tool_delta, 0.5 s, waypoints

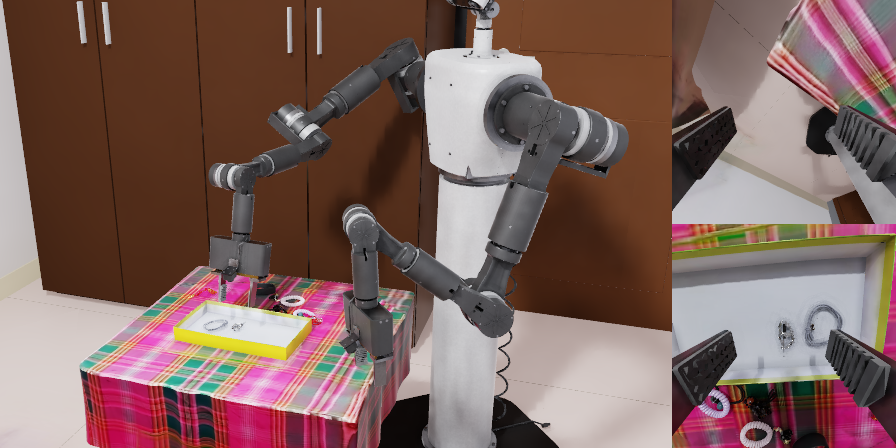R -233 796 1670, -8 97 -22, -91 1 40, 72. L 67 788 1336, 6 100 -1, -38 3 93, 80. Camera 878, 0 34 94, 100 0 0

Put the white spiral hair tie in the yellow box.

R370470492493484561501 L500500500
